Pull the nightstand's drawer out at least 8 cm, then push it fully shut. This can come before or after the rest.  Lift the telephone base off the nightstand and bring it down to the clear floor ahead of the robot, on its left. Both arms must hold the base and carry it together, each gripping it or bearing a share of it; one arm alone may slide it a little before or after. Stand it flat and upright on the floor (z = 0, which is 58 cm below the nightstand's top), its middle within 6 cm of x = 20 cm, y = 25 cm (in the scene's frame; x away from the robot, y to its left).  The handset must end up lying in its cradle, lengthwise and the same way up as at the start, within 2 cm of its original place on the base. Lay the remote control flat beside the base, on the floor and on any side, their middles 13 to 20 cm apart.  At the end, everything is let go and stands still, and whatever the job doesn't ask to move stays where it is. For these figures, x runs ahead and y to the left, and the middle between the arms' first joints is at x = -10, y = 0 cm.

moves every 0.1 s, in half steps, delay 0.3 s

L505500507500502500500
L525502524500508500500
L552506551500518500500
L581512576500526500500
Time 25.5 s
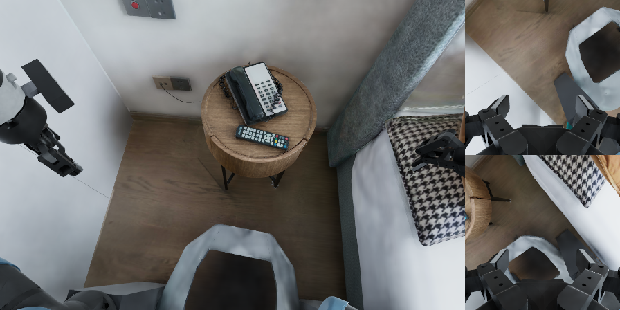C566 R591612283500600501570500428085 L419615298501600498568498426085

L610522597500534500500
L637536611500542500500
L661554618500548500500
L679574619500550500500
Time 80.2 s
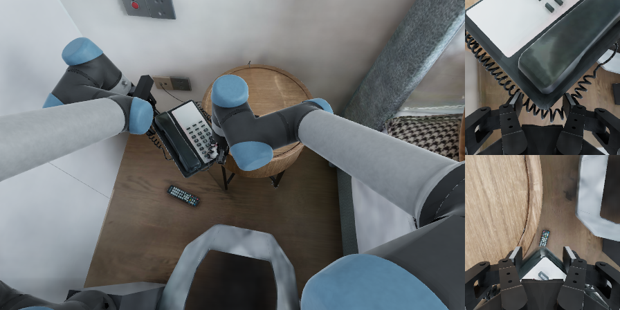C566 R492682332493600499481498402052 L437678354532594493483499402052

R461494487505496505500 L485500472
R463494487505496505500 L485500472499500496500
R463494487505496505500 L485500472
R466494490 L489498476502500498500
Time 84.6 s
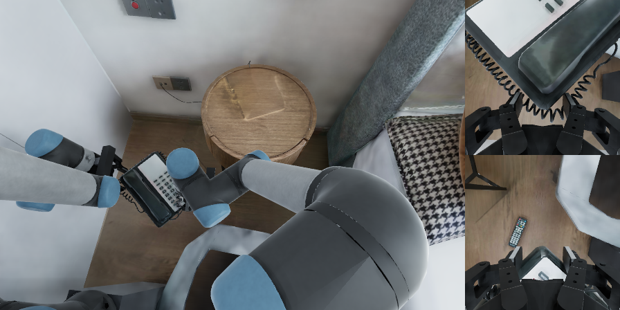C566 R463717305493600498497498400052 L405713319533594500498500400052

R476512502503496506500 L497524486
R476514502503496506500 L498524488
R476518502505496503500 L497530486
R476520502 L497530486500500498500
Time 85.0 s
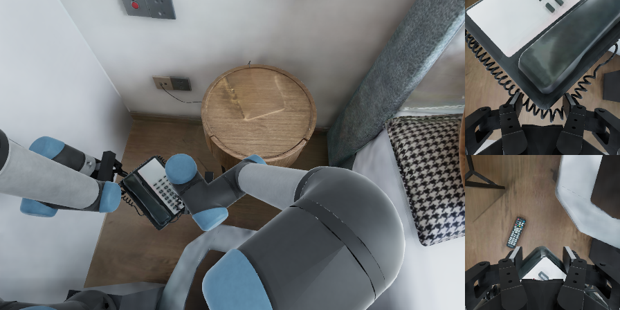C566 R462722304493600498498498400052 L404718317533594500500500400052

R476520502 L497530486
R474518505503498506500 L497530486500498498500
R474518505503498506500 L497530486
R476512504503496506500 L500524488
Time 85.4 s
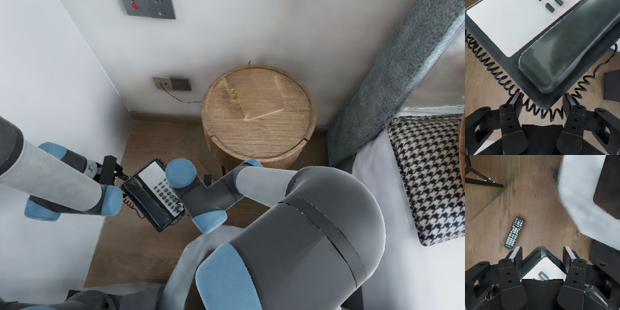C566 R461727303494600499500499400052 L403723316533594500500500400052

R477512506503496504500 L500524490
R477514508503496504500 L500526492500500498500
R477520508503498506500 L500530492
R477520508503498506500 L500530490500498498500
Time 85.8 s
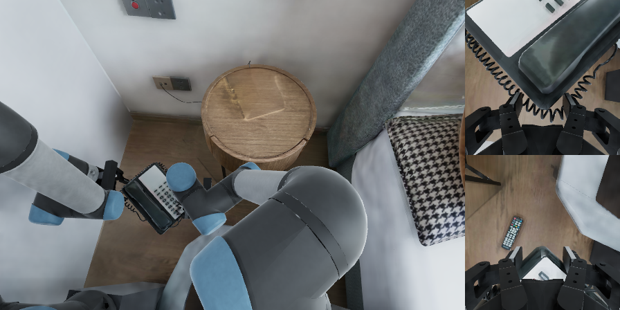C566 R460732303493600498501498400052 L402728314533594501502500400052

R477518508503498506500 L500532490
R477518508505496503500 L500532492
R477518508505496505500 L500532492
R478514510505498505500 L501524494500500498500
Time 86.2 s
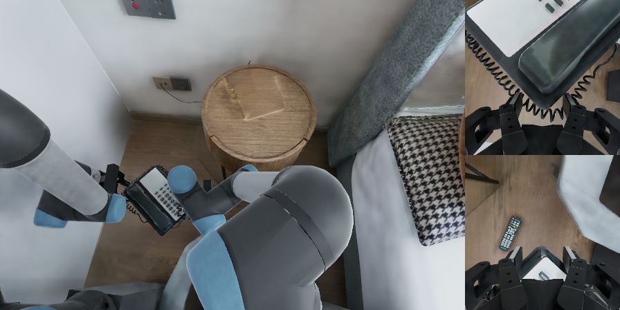C566 R460738302493600498502498400052 L401734314533594502503501400052

R478514510503498506500 L501524494
R478514510503498506500 L501526494500498498500
R478518510503496506500 L501532494
R478518510503498506500 L501532494
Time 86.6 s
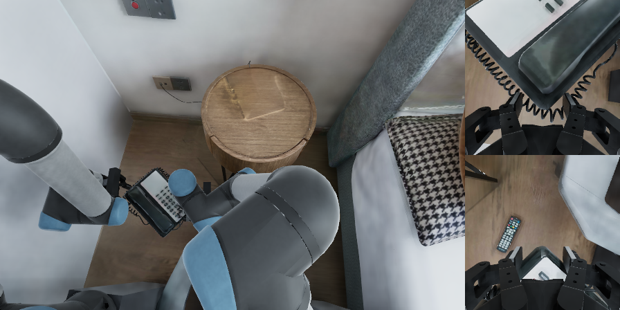C566 R459743302493600498503498400052 L401739313533594502504501400052

R478520510503498504500 L501530496
R476520511503498504500 L501530494
R476520511505496505500 L501532494500498498500
R478512510505498505500 L501526494
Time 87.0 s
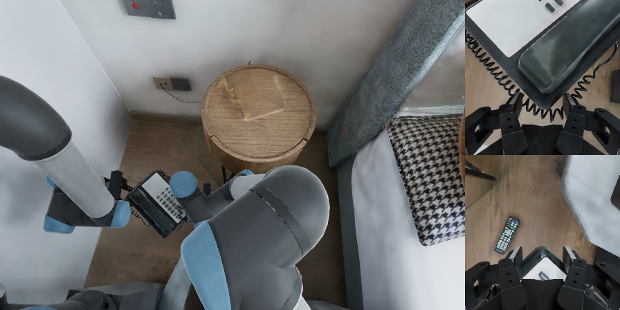C566 R459749302493600498504498400052 L400745312533594502505500400052

R478512512505498505500 L503526495
R478514510503498506500 L503526495
R478520510503496506500 L503532495
R476518511503498506500 L501530494
